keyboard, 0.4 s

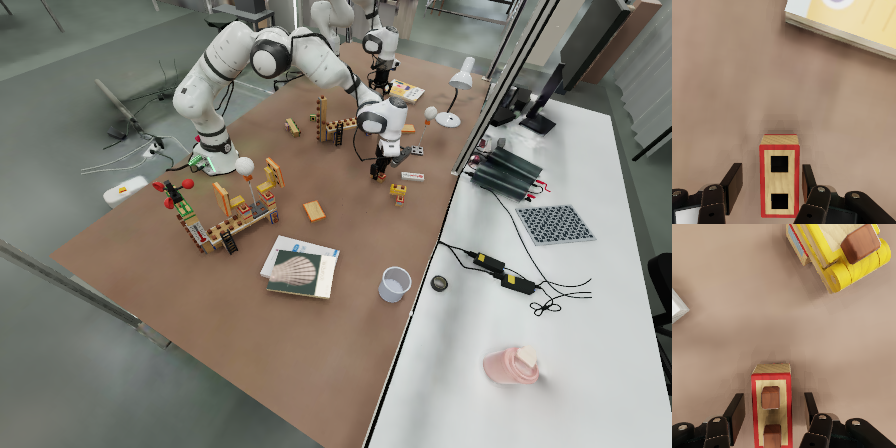R 243 833 909, -1 100 0, -64 -1 -77, 55. L 301 822 1572, 0 100 -1, 97 0 -25, 55. Camera 860, 5 80 60, 100 -6 0

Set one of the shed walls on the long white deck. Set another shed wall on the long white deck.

R> x43 L> x42
